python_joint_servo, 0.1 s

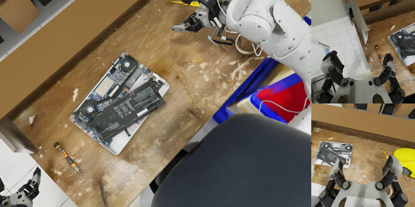R joints -86 -36 109 -125 -29 5 66, 456 -344 292, 78 21 -58, 26 -97 0, 120. L joints -58 -31 95 -117 -18 11 19, 456 347 185, 77 -22 -60, -29 -96 -3, 120. Camera 206 14 1002, 15 -15 -98, -70 -71 0
right.servo_j([-1.507, -0.623, 1.906, -2.189, -0.510, 0.086, 1.151])
right.gripper.move(0.120)
left.servo_j([-1.013, -0.546, 1.659, -2.042, -0.315, 0.193, 0.329])
left.gripper.move(0.120)

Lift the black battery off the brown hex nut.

right.servo_j([-1.486, -0.605, 1.875, -2.181, -0.501, 0.079, 1.160])
right.gripper.move(0.081)
left.servo_j([-0.996, -0.544, 1.632, -2.059, -0.350, 0.222, 0.328])
left.gripper.move(0.080)
